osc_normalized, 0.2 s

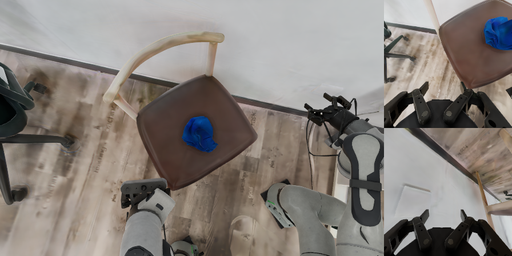R 348 -512 412, 85 0 -52, 0 100 1, 88. L 362 208 483, 39 -7 -92, -41 -91 -11, 88. Camera 330 50 1295, 17 -9 -98, -48 -88 0

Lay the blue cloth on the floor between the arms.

[0.000, 0.000, 0.000, 0.000, 0.000, 0.000, -1.00, 0.050, -0.292, 0.160, 0.048, 0.029, -0.227, -1.00]
